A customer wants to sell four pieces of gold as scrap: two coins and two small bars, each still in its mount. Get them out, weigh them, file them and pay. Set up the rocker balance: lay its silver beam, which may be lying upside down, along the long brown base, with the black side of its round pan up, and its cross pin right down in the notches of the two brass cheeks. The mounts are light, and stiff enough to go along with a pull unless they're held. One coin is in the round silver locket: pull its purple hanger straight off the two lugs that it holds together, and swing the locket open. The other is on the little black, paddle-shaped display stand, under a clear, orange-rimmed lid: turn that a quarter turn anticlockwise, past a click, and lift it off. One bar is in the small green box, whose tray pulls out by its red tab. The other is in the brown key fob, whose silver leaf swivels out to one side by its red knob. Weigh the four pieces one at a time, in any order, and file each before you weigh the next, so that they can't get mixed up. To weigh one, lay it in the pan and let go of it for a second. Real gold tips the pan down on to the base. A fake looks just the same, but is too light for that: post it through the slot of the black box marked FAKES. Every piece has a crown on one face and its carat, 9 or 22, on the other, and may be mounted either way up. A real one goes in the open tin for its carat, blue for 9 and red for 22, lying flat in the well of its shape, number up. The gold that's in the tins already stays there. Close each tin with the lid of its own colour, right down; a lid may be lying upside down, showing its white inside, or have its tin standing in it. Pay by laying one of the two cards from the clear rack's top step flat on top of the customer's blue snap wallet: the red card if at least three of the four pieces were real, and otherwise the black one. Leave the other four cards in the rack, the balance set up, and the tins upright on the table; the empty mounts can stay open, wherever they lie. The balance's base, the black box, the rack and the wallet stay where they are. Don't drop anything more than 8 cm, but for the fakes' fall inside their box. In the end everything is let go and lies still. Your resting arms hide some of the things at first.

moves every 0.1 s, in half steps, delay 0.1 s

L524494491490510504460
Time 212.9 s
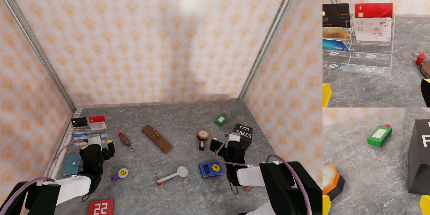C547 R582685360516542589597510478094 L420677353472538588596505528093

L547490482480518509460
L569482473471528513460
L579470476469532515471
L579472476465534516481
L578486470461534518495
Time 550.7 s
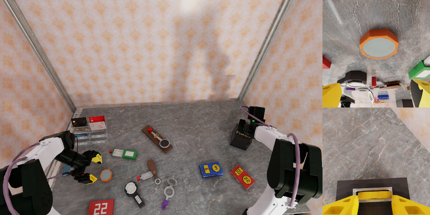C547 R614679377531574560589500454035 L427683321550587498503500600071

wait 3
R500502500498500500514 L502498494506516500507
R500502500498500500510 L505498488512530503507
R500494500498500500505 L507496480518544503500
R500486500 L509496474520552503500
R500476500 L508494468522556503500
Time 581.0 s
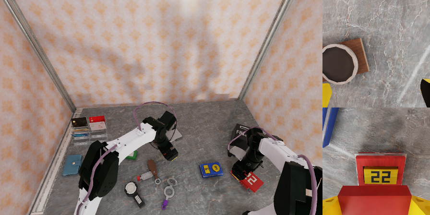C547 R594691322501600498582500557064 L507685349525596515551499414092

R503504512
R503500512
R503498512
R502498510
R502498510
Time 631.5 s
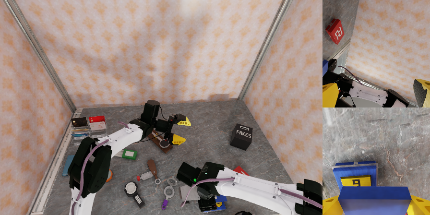C547 R544688296516598511489491599064 L529649349597516480523410536078

R532524463479498489500
R532528463481498487500
R532528465481498487500
R534526464481498487500
R534524464481498487500
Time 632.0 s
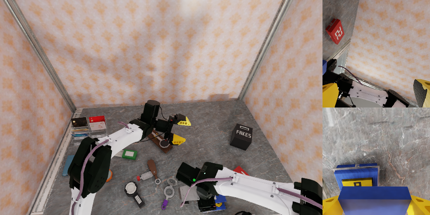C547 R544688296516598511489491599064 L529649349597516480523410537078

R536524464481498487500
R536522464481498487500
R536522464481498487500
R530518467482498489500
R523508477486498491500
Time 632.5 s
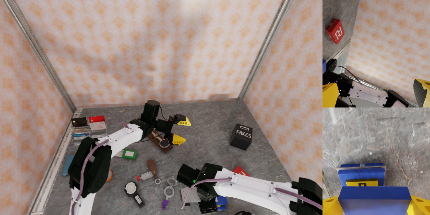C547 R546691294518598506489496599064 L529649349597516480523410537078

R517502483490498494500
R512500491494500496500
R508500492
R506500496
hold
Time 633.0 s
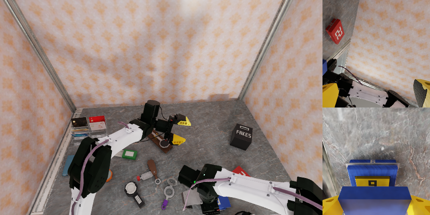C547 R548691292521598502488500599064 L529649349597516480523410537078

hold
hold
hold
R490504502494500496500
R482508503488502493500
R482506503488502493500
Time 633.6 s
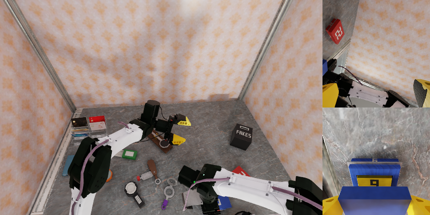C547 R549693291525597498489505599064 L529649349597516480523410537078

R472498509492502500500
R467494510492502502500
R471494511494502500500
R478494509
R486492507
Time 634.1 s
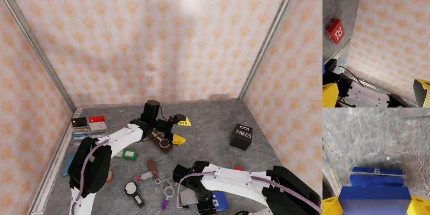C547 R546694291528596492490511599064 L529649349597516480523410537078

R488496505
R486502507
R488504505
R488510507
R488514507
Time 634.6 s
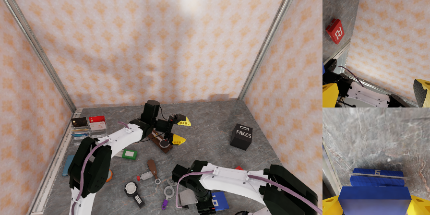C547 R546695291529595491490512599064 L529649349597516480523410537078

R488514507504500506500
R486512507504500506500
R486512507504500506500
R486512507504500506500
R486512507504500506500
R486512507504500506500
R488512507504500506500
R488512507504500506500
R488510507
R490510506
R490510506
R490510506
R490510506
R490510506
R490510506
R490510506
R490510506
R490510506
R488506507
R486502507
R486496509
R484492509
R483492511
R481494511504500506500
R481494511504500506500
R481494511504500506500
R481498511504500506500
R481502511504500506500
R484506509
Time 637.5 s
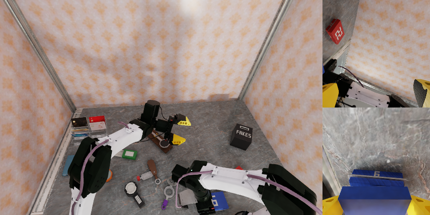C547 R544696292527596492490511599064 L529649349597516480523410537078

R494504504
hold
hold
hold
hold
